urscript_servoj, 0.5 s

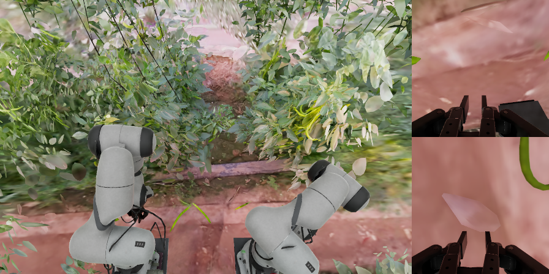R joints -50 80 -8 -119 -9 202 -116, 182 -592 13, -3 -8 -100, 95 -31 -1, 31. L joints -4 54 8 -148 -6 178 20, 210 337 145, -40 9 -91, -22 -98 0, 23. Camera -126 -11 1509, 54 -2 -84, -1 -100 2
servoj([-0.8685, 1.3933, -0.1348, -2.0852, -0.1500, 3.5235, -2.0194]) # right
rq_move(166) # right
servoj([-0.0683, 0.9508, 0.1437, -2.5751, -0.1057, 3.1108, 0.3556]) # left
rq_move(190) # left

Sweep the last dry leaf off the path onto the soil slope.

servoj([-0.7940, 1.3985, -0.1273, -2.1306, -0.0855, 3.5704, -1.9855]) # right
rq_move(165) # right
rq_move(191) # left
